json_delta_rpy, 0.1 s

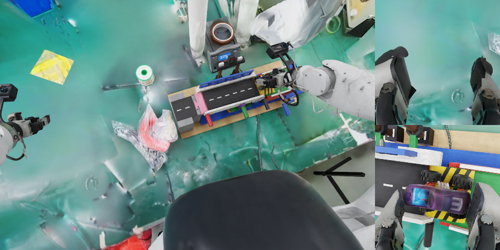R 490 -352 133, 46 35 -82, 20 -94 -28, 76. L 488 421 283, 49 -9 -87, -17 -99 1, 66. Camera 193 25 1044, 21 -5 -98, -25 -97 0

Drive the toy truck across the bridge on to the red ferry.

{"right": {"position": {"x": 1.5, "y": -0.3, "z": 1.0}, "grip": 0.54}}
